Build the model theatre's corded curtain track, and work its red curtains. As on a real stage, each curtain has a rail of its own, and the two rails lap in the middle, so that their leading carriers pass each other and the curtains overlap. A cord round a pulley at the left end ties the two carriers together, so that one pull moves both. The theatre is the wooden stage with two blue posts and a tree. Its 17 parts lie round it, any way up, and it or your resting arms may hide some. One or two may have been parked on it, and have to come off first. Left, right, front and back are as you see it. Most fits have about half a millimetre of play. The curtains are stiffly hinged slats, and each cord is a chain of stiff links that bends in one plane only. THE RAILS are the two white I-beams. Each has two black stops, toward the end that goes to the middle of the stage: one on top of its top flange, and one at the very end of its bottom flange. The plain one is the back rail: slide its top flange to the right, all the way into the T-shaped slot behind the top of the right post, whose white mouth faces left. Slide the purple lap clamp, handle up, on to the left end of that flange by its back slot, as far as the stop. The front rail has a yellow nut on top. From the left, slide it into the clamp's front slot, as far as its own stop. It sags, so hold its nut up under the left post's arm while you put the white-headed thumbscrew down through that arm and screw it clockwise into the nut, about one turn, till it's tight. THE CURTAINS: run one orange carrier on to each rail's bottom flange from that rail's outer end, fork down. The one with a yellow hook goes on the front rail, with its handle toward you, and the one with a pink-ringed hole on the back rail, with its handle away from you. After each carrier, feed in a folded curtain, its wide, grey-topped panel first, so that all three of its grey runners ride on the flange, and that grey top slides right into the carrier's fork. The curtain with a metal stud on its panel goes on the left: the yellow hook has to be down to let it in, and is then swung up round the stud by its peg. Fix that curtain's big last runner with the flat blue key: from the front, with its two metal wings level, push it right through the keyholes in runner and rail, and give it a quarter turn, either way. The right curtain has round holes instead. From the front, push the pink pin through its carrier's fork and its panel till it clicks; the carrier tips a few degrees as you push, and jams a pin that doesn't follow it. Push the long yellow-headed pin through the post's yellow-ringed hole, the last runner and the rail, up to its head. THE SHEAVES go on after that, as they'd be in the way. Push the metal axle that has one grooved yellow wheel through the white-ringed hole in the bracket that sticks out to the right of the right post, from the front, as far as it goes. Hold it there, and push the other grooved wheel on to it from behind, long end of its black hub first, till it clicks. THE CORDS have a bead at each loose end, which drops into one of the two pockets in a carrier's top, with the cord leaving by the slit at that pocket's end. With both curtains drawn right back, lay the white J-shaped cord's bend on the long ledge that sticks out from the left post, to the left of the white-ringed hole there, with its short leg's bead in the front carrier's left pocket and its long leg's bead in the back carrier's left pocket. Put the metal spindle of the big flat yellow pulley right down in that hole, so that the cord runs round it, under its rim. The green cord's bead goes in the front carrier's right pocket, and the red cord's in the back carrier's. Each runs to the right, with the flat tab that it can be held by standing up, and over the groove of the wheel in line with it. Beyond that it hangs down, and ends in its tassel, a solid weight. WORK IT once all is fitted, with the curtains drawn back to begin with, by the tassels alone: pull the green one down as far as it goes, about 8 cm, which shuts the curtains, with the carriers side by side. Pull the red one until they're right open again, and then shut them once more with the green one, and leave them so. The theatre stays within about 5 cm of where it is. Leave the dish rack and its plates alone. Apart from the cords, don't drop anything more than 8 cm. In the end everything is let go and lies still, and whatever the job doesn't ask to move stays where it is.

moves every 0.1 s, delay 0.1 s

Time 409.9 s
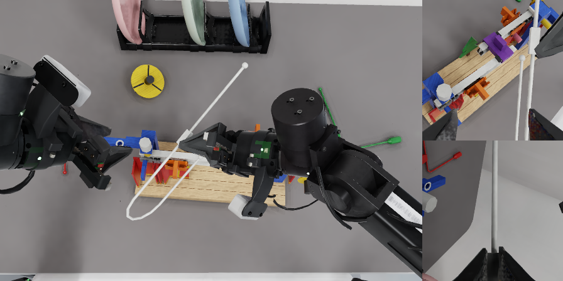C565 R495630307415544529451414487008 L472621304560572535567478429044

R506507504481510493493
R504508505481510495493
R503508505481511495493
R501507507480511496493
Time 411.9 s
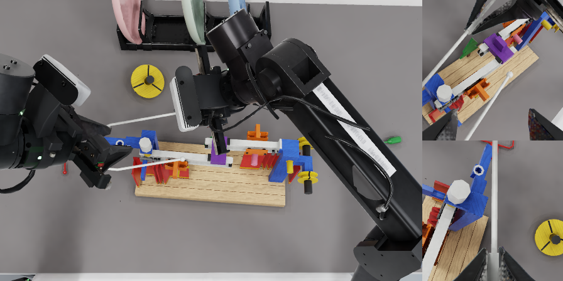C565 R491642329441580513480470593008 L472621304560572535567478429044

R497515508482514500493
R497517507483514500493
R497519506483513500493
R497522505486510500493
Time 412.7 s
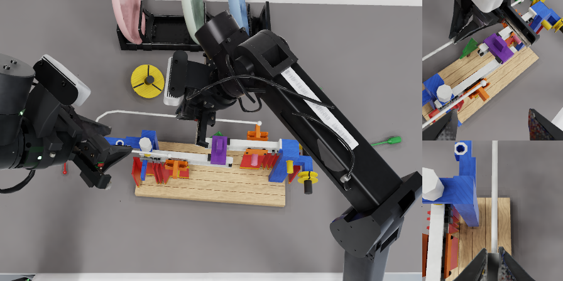C565 R491656335447585504507499600008 L472621304560572535567478429044

R497510500
R497512500
R497514500
R497510500
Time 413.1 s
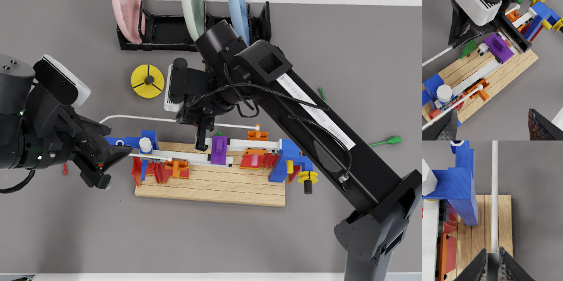C565 R491661336447585504507499600008 L472621304560572535567478429044

R497507499
R498507499
R498509498
R498510499
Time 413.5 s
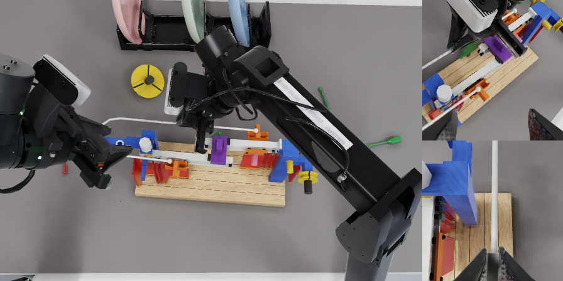C565 R491664336447585505508499600008 L472621304560572535567478429044

R497509499
R497507499
R498503498
R498502498
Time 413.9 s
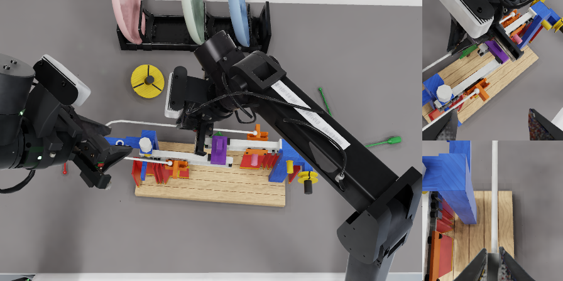C565 R491666336447585505508499600008 L472621304560572535567478429044

R498502498
R498502498
R498502498
R498502499
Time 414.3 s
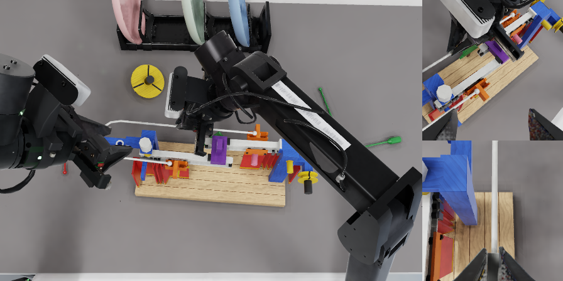C565 R491666336446584504507500600008 L472621304560572535567478429044

R499502500
hold
hold
hold
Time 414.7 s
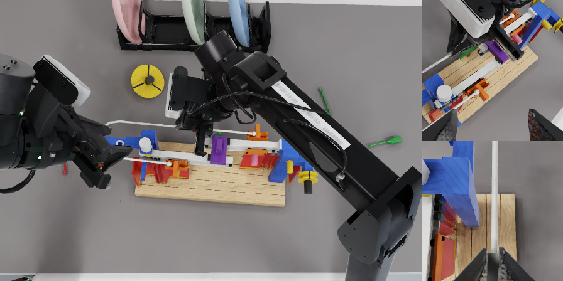C565 R490666336446584503507500600008 L472621304560572535567478429044

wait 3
R500501501
R500502502
R501502503
R501502504
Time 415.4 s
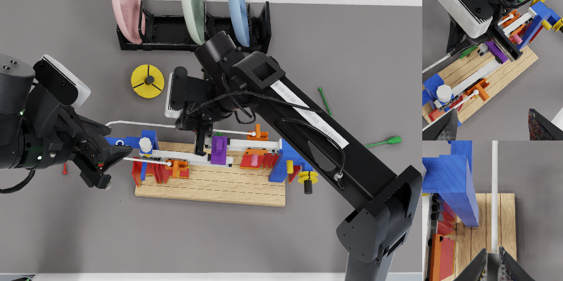C565 R491667336446584503507501600008 L472621304560572535567478429044

R500501503
hold
R499498500
R499497500
